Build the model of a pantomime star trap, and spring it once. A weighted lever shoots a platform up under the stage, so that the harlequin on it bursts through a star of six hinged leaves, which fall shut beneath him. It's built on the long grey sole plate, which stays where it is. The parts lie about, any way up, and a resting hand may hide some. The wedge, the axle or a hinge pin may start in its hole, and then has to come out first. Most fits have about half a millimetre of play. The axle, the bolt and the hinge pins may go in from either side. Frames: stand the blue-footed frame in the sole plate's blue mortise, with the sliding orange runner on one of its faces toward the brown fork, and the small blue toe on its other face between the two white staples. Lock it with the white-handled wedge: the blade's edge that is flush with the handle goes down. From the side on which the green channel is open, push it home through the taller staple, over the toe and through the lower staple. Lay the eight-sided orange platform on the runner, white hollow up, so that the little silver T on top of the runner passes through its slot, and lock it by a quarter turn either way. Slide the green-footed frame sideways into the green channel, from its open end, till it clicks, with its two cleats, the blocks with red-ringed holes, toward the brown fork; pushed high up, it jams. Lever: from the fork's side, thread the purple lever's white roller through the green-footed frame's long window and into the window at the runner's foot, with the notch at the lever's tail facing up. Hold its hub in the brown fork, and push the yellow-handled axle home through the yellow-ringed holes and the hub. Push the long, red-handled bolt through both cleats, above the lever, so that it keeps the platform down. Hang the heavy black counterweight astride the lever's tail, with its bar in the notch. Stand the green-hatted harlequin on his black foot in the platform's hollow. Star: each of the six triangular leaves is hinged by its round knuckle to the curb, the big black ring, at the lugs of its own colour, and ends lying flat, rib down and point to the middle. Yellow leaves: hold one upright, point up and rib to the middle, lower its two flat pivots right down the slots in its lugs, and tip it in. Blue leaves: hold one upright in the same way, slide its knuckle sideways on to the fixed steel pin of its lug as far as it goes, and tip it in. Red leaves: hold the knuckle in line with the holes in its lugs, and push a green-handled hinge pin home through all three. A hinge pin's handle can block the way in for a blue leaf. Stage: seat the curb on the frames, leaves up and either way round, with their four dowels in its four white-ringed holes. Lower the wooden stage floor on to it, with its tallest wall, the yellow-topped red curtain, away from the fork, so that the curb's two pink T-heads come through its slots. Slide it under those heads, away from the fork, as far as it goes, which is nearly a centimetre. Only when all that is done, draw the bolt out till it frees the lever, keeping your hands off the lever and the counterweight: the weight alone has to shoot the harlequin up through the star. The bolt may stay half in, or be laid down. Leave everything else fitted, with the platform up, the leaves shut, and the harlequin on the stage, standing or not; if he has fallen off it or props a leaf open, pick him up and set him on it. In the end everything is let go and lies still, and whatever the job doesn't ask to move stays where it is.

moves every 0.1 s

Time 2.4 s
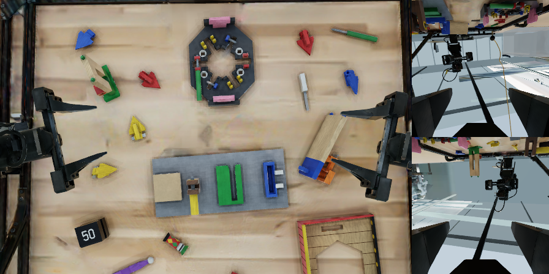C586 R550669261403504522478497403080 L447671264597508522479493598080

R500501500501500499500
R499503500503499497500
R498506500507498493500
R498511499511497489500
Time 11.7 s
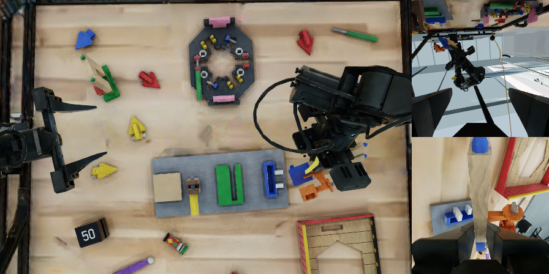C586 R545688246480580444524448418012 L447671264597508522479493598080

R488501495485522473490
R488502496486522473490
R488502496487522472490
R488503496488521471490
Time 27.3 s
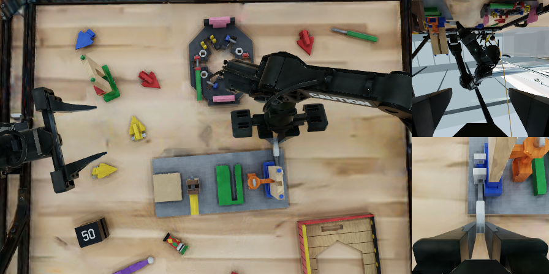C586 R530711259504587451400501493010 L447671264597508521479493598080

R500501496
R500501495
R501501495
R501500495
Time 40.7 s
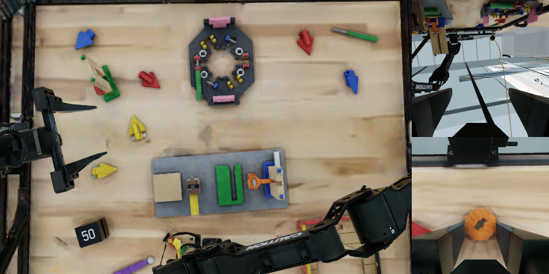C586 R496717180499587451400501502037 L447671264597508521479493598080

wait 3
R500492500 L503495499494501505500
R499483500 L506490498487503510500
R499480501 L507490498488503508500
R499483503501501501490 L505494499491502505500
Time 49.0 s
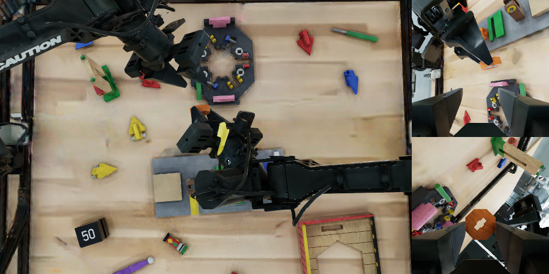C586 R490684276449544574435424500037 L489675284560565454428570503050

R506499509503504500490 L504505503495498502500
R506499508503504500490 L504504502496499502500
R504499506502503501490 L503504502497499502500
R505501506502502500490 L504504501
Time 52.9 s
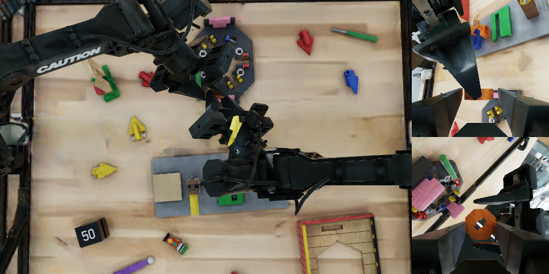C586 R497685284459535584434425499037 L499687280559564450425566495050

L500501499500500501460
L500500499500500500460
L500500500500500500463
L500500500500500500465
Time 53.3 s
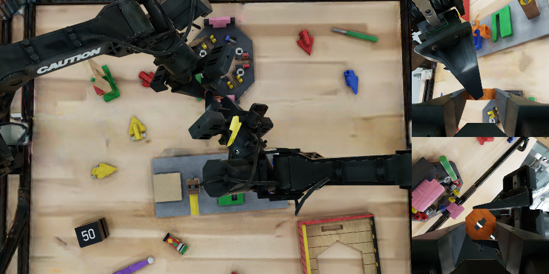C586 R497685284459535584434425499037 L499686280559563450425566495037

L501499501500500500465
L500500500500500500465
hold
hold
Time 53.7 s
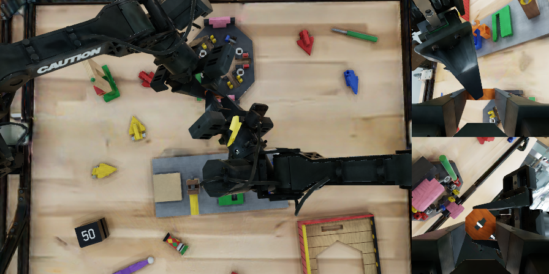C586 R497685284459535584434425499037 L499686280559563450425566495037

hold
hold
R500501500500500500514
R500500500500500500514
R500500500500500500512
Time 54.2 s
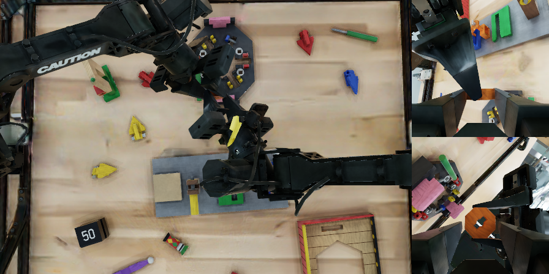C586 R497685284459535584434425499047 L499687280559564450425566495037

hold
hold
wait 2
R502497496
R504493493
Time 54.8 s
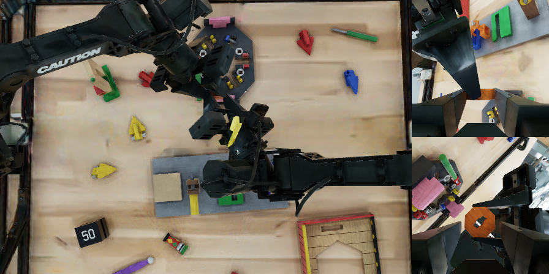C586 R498684283459535584434425499049 L499687280559564450425566495037

R506490489
R507487487
R504492492
R501498497
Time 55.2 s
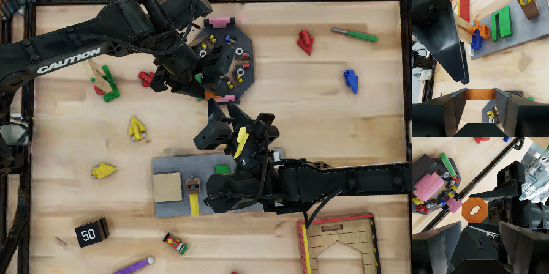C586 R500680279459535584434425499049 L499687280559564450425566495037

hold
hold
hold
R502496499499500500500
R506486496497497500500
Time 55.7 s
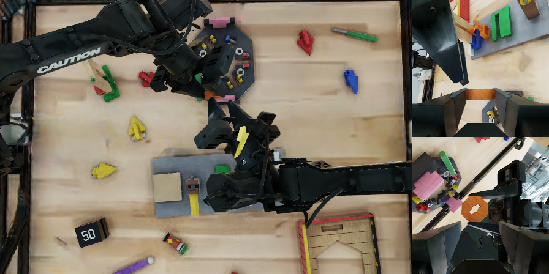C586 R500679279459536584434425499049 L499687280559564450425566495037

R513474491494494501500
R521465488491492503500
R529462486489491503500
R535464486488490503500
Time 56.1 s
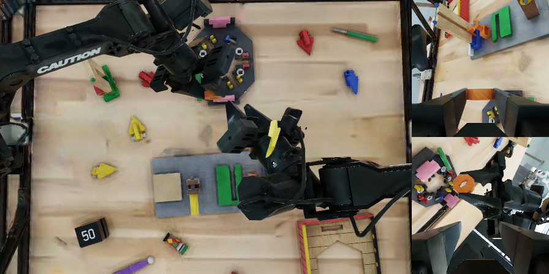C586 R507667275450542576436423501049 L499687280559564450425566495037

R538467486488490503500
R537475487490491503500
R531482490492493502500
R520491494495495501500
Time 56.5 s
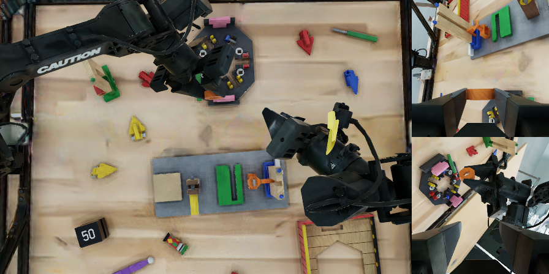C586 R522655270440551562439421505049 L499687280559564450425566495037

R508496497497498501500
R502500499
hold
hold
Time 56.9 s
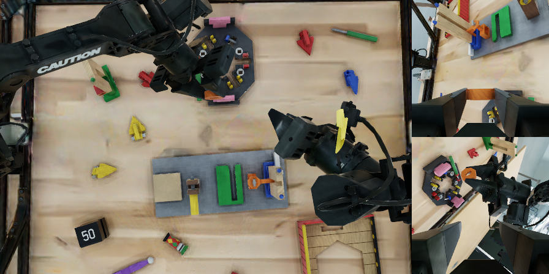C586 R523655270439551560439421506049 L499687280559564450425566495037

hold
L501500499501501499490
L503501497503503497490
L505502495506506495490
L507504491509510492490
L509505488512513490490
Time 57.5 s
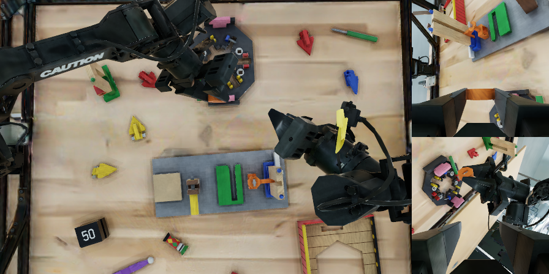C586 R523655270439551560439421506049 L501688278559563450431572509037

L511506485514515488490
L513506482516517485490
L514505480518519483490
L514506478520520482490
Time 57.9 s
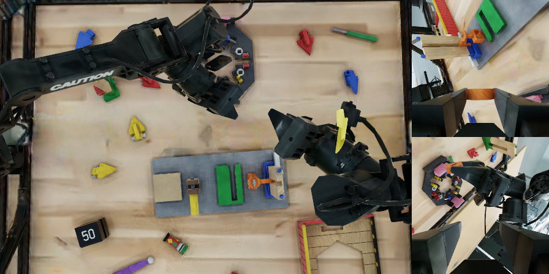C586 R523655270439551560439421506049 L505690272560562449449578536037

L514506476521521481490
L514507474521522480490
L513506473522523479490
L513505473522522478490
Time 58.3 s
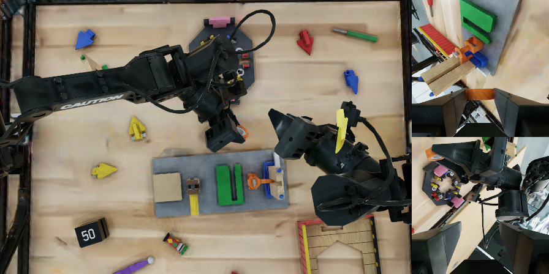C586 R523655269439551560439421506049 L511692262561560448487572568037

L512505472522522479490
L511504472521521479490
L509504471520520479490
L508503472519519479490
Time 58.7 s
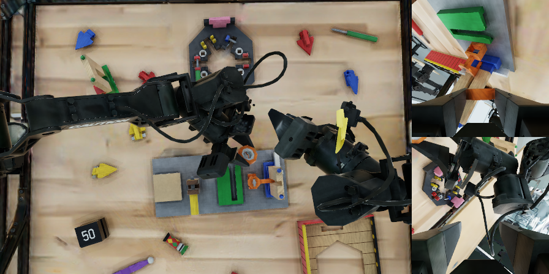C586 R523655269439551560439421506049 L516694250563556446533544584037

L507502474518518480490
L506501476517516482490
L505501479515514484490
L503501482513512487490
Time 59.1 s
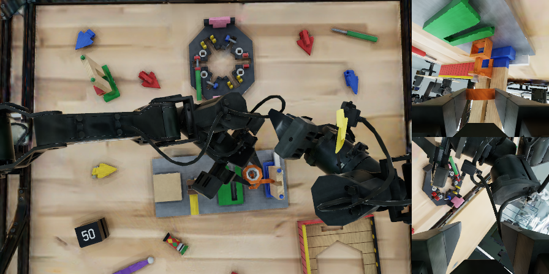C586 R523655269439551560439421506049 L518695241564553444556517581037

L502501484510509489490
L502501488507507492490
L501500493504504495490
L500499497502502498490
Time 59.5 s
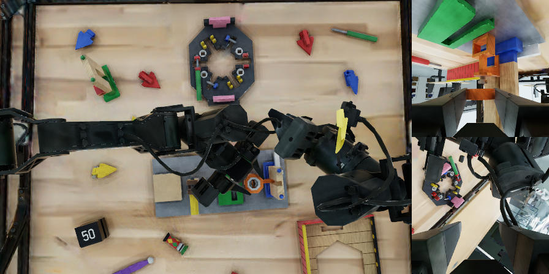C586 R523655269439551560439421506049 L518695237564551443565502576037

hold
hold
hold
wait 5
L502502501501500500490
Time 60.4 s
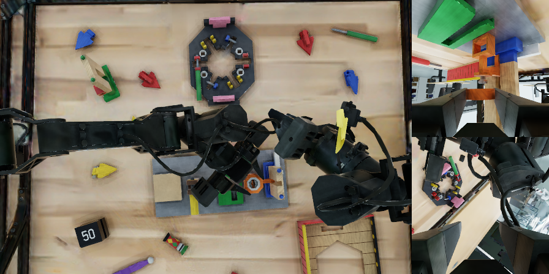C586 R523655269439551560439421506049 L518695237564551443566502575037

L503503502503501500490
L503504502503502500490
L501505501
L500505500
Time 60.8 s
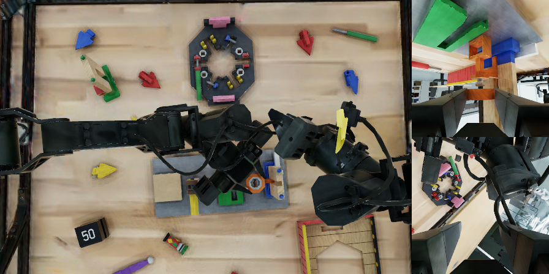C586 R523655269439551560439421506049 L519697237563553443567499574037

L499506499
L499506500
L499506500
L500506500
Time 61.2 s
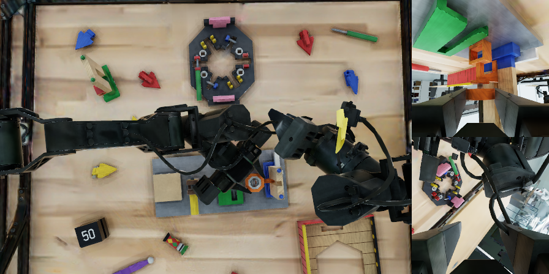C586 R523655269439551560439421506049 L519698237563552443567499574037

L500506500
L499506500
L499504500
L500502499
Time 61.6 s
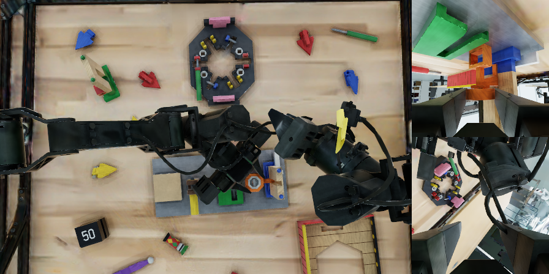C586 R523655269439551560439421506049 L519700237563552443567499574037

hold
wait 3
L500501500500494500490
L500501500500488500490
L500501500499483500490
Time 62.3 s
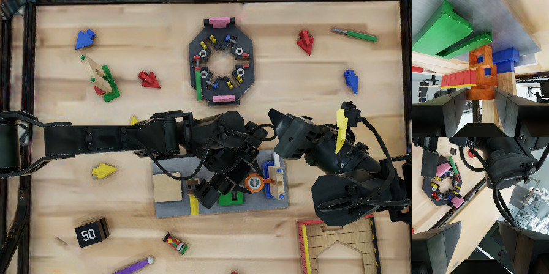C586 R523655269439551560439421506049 L519700237569552450559498580037

L501499500499483500490
L500500502499482500490
L500500501500482500490
L500501501499482500490
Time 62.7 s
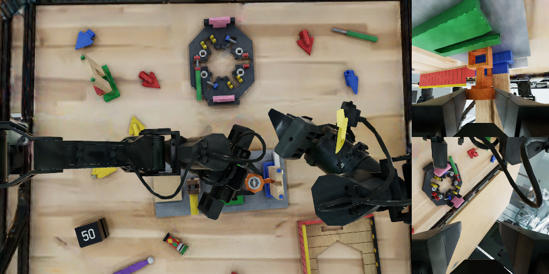C586 R523655269439551560439421506049 L520700237579552468538498592037

L500501501499482500490
L500500501499483500490
L500500501499482500490
L500501501499482500490
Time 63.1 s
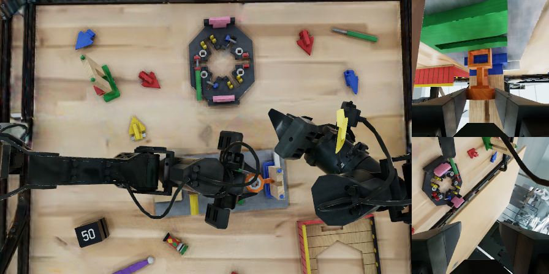C586 R523655269439551560439421506049 L520700238585552488515499599037

L499501501499482501490
L499500501500483501490
L500500502500483500490
L500501502499482500490
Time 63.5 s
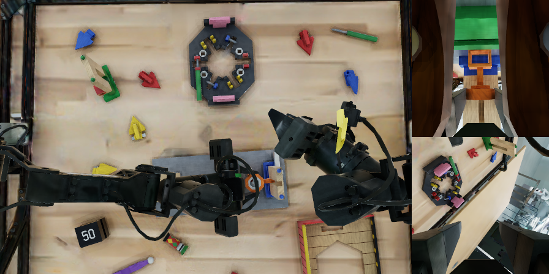C586 R523655269439551560439421506049 L520700238585552509491498600037

L500500501499482500490
L499500501499482500490
L499501501500482500490
L499501501499482500490
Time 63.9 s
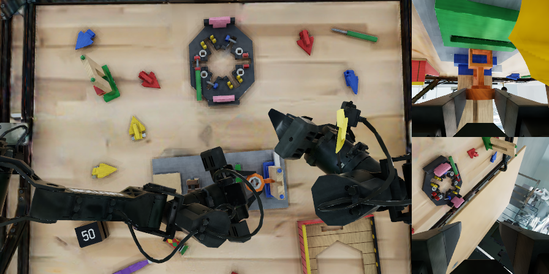C586 R523655269439551560439421506049 L520700239580552530466498594037

L499500501499483500490
L499501501499483500490
L499501501500482500490
L499500501500482501490
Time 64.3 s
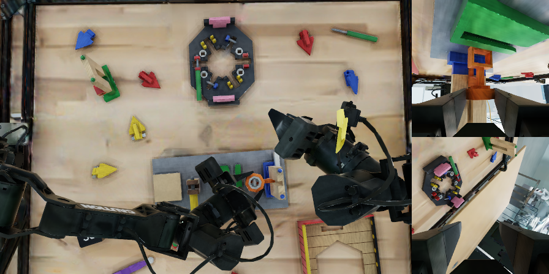C586 R523655269439551560439421506049 L520700240570552548444498583037

L499501501499483501490
L499500501499483500490
L499500501500482500490
L499500501500489500490
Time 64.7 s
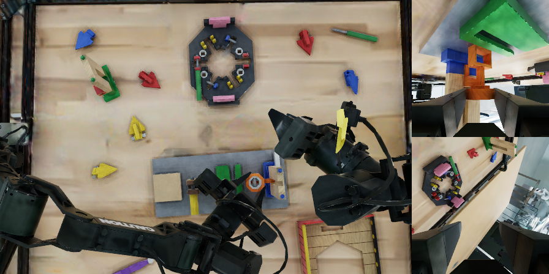C586 R523655269439551560439421506049 L519700240557552563426499568037

L499500500500497500490
hold
hold
hold
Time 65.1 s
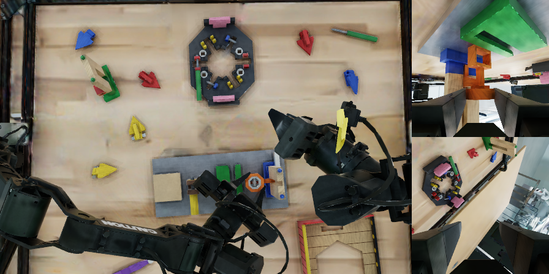C586 R523655269439551560439421506049 L519700240557552564426498567037

hold
L500500500500500500514
L501499501
L501499500500500499516
L500499500500500499506
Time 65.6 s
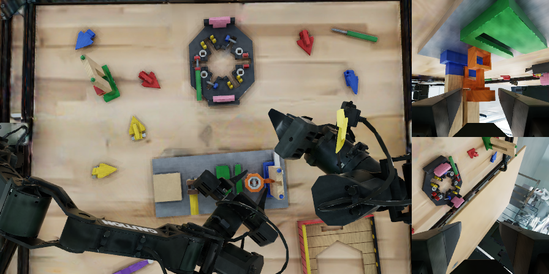C586 R523655269439551560439421506049 L519700240557553563426498567051

hold
hold
L501497500
hold
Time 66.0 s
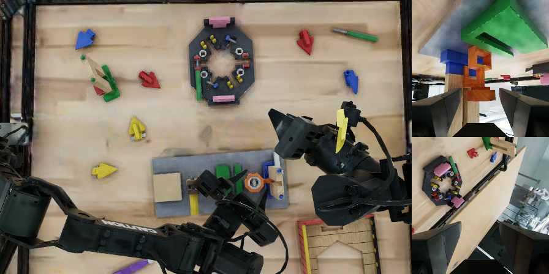C586 R523655269439551560439421506049 L519700240557552563426499567053

L496493495
L492487491
L488475498499500501507
L485468508497499502507
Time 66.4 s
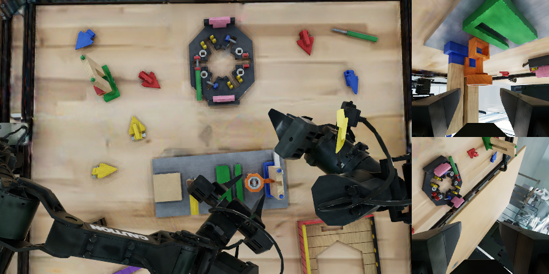C586 R523655269439551560439421506049 L516693238556553563426499567057

L483466527496499503523
L483468540494500503519
L484476541495500503511
L486483535496501503500
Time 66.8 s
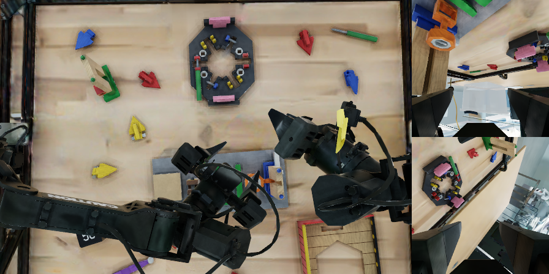C586 R523655269439551560439421506049 L510682251554559560425501566077

L486488530496501502500
L490493521497501501500
L488493521498501501500
L484493525497502502500
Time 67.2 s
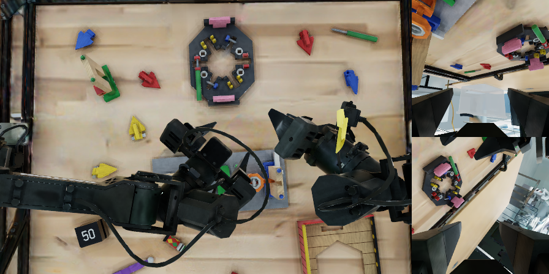C586 R523655269439551560439421506049 L505678262553563556426502567077

L481491531497502503500
L488494521
L486495518498501501500
L480495522497502501500
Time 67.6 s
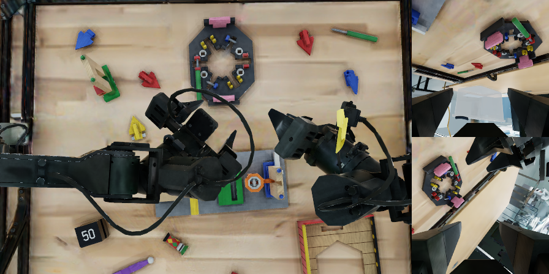C586 R523655269439551560439421506049 L498675271553567553427503569077

L476493528497502501500
L484496520
L482497517498502501500
L476496519498503501500
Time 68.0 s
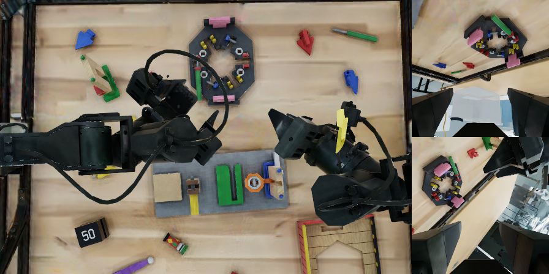C586 R523655269439551560439421506049 L490672280553569549429505570077

L472496524497503500500
L481497516
L480498513499503500500
L473498515499503500500
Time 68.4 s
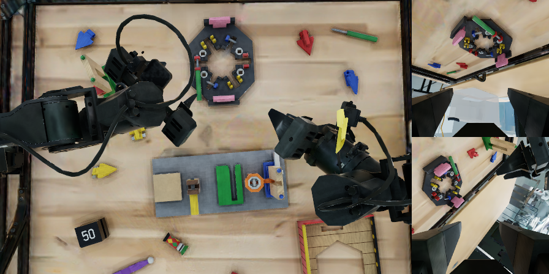C586 R523655269439551560439421506049 L482671286555570546431507572077

L468499518499504500500
L479499512499503499500
L478500510500503499500
L471500510501504498500
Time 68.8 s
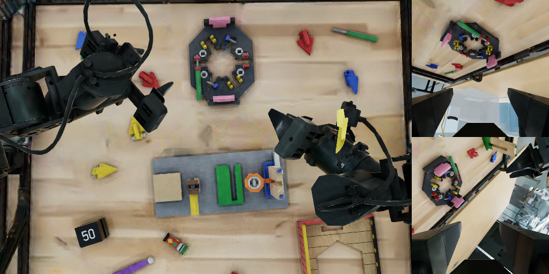C586 R523655269439551560439421506049 L470670292558570542435509575077

L464501512501505498500
L477501507500504499500
L476502504501504498500
L470504504503505497500
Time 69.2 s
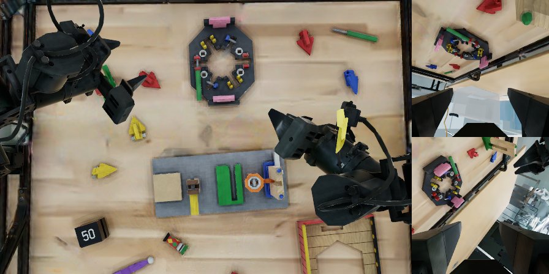C586 R523655269439551560440421506049 L459671295563567540439510579077

L463506505503505496500
L476503503503504497500
L477505499504504497500
L471509496506505496500
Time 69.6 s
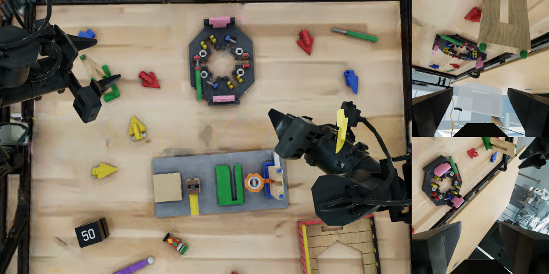C586 R523655269439551560440421506049 L448672296568562539445509583077

L465513496507506496500
L477508497505505497500
L481513496505504498500
L479520493507505497500
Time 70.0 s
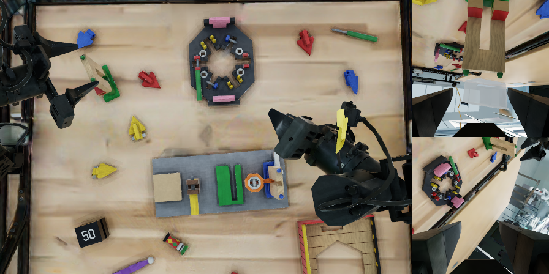C586 R523655269439551560440421506049 L437677295574555539451505587077

L474527492508505497500
L483518494506504498500
L490521496503503499500
L493526497501503500500
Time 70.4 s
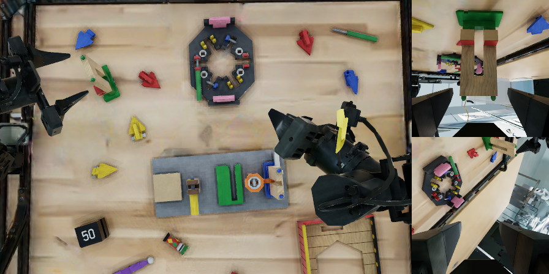C586 R523655269439551560440421506049 L431686292577550538455500589077

L493528497500503500500
L495521498
L497513499
L503509501
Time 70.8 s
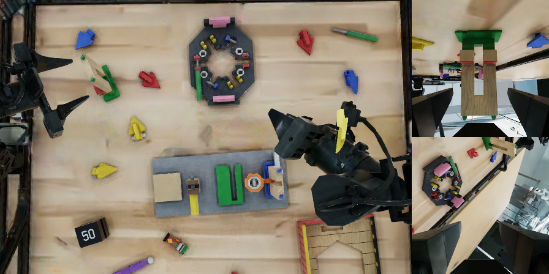C586 R523655269439551560440421506049 L430693292579549537458499591077

L507507502
L507507502
L506506502
L505505502
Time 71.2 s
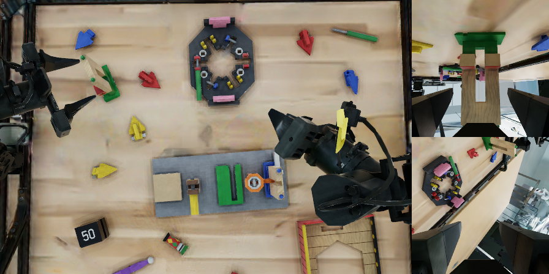C586 R523655269439551560440421506049 L432695292579549537458499591077

L503504502
L503504502
L503504501
L504504501
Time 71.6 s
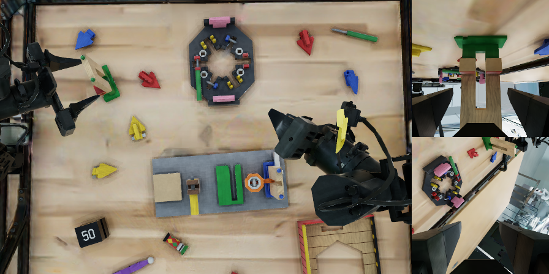C586 R523655269439551560440421506049 L433697293579550536458500591077

L503503501500501500500
hold
hold
hold
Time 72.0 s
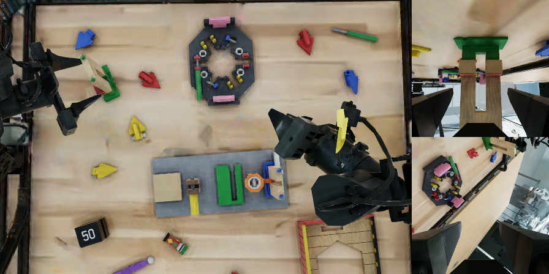C586 R523655269439551560440421506049 L434698293579550536458500591077

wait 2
L501501500
L503502501
L504502502
L503502502
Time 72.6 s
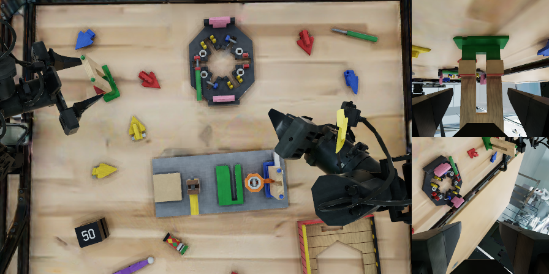C586 R523655269439551560440421506049 L435698293579550536459499591077

L503502501
L504502501
L505503502
L503502502
